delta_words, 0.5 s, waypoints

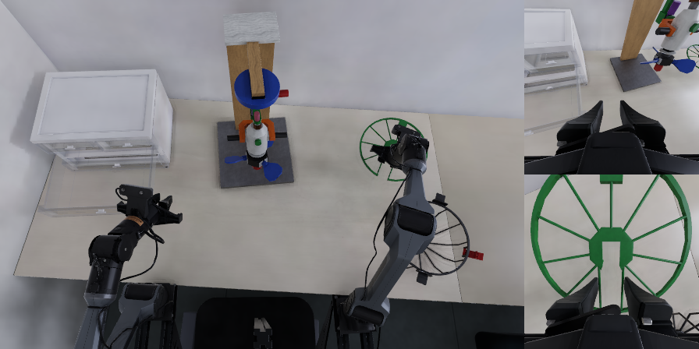R 452 1002 454, 10 97 22, 91 0 -41, 43. L -247 827 260, 21 69 70, 97 -9 -21, 27. Camera 1088, 2 93 37, 100 -2 0

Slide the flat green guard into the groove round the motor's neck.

R left 74 up 126 near 35 tipaway 9 ccw 29 tipright 12 close 43 L right 116 down 48 near 45 tipnear 15 cw 29 tipright 15 close 1
